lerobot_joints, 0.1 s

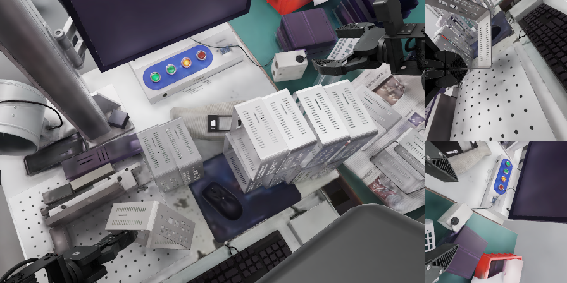R joints 13 -39 -31 -119 -20 56 43, 477 -436 175, 74 30 -60, 39 -92 2, 108. L joints 9 52 3 -124 -101 -67 7, 317 168 84, 25 -68 -69, 47 71 -53, 3. Camera 157 50 811, 33 -19 -93, -49 -87 0
{"right_j1.pos": 12.5, "right_j2.pos": -39.1, "right_j3.pos": -31.1, "right_j4.pos": -119.3, "right_j5.pos": -20.4, "right_j6.pos": 55.5, "right_j7.pos": 42.6, "right_grip.pos": 100, "left_j1.pos": 9.4, "left_j2.pos": 52.0, "left_j3.pos": 3.2, "left_j4.pos": -124.5, "left_j5.pos": -101.3, "left_j6.pos": -66.5, "left_j7.pos": 6.9, "left_grip.pos": 3}

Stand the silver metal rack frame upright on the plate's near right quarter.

{"right_j1.pos": 12.5, "right_j2.pos": -39.1, "right_j3.pos": -31.1, "right_j4.pos": -119.3, "right_j5.pos": -20.4, "right_j6.pos": 55.5, "right_j7.pos": 42.6, "right_grip.pos": 100, "left_j1.pos": 6.9, "left_j2.pos": 55.8, "left_j3.pos": -2.7, "left_j4.pos": -126.2, "left_j5.pos": -112.4, "left_j6.pos": -61.3, "left_j7.pos": 18.0, "left_grip.pos": 0}
